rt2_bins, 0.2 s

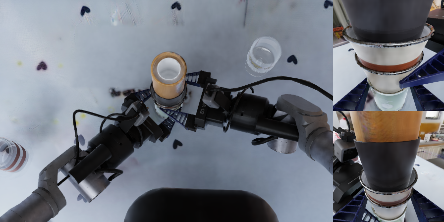R 403 11 114, 25 96 -12, 97 -25 0, 77. L 403 10 66, 69 -69 -21, -71 -71 -1, 72. Camera 127 8 1145, 22 1 -98, 2 -100 0

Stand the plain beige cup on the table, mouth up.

0 127 127 130 126 128 127 102 128 127 129 128 128 128 111
